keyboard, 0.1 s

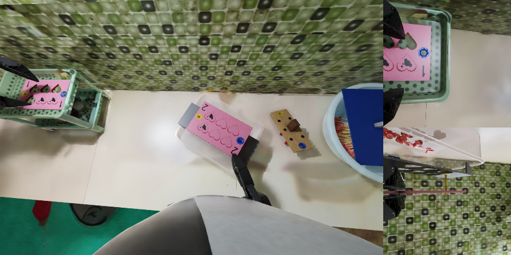R 102 455 25, -35 1 94, 0 -100 1, 5. L -517 373 222, 36 93 0, -4 2 -100, 74. Camera 607, -6 96 26, 100 6 0

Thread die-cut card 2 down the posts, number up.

R> d1 f2 w1 x5 L> x1
